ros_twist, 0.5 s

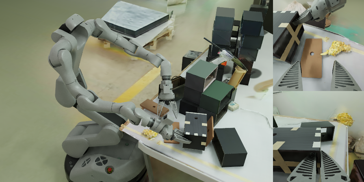R 803 -223 85, 88 18 -44, 20 -98 0, 12. L 632 -43 71, 24 -60 -77, -96 -28 -8, 105. Camera 927 -1468 1264, -28 78 -56, 94 34 0

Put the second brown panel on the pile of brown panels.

right_twist: {linear: {x: -0.029, y: 0.017, z: 0.130}, angular: {x: -0.08, y: 0.19, z: -0.28}}
right_gripper: {position: 0.000}
left_twist: {linear: {x: 0.000, y: 0.000, z: 0.000}, angular: {x: 0.00, y: 0.00, z: 0.00}}
left_gripper: {position: 0.106}
